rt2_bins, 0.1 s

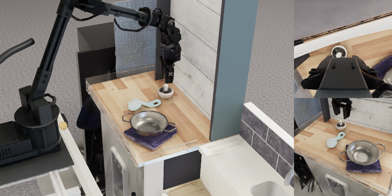R 384 84 79, 2 -2 -100, -27 -96 1, 44. Camera -119 -914 716, 34 77 -54, 91 -40 0

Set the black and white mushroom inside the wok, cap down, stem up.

0 127 128 129 128 128 128 51
